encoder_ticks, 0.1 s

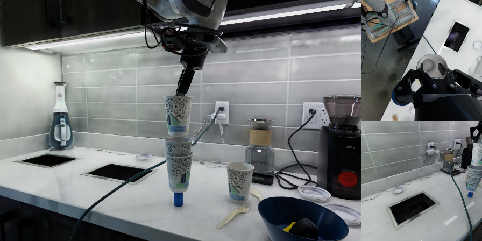R joints 3 17 5 -78 9 80 37, 566 118 319, -30 14 -94, 46 89 -1, 50. Camera 254 -402 327, 52 85 -10, 85 -53 0
2083,2243,2100,1159,2148,2953,2464,50

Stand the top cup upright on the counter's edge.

2087,2248,2097,1166,2147,2952,2466,50
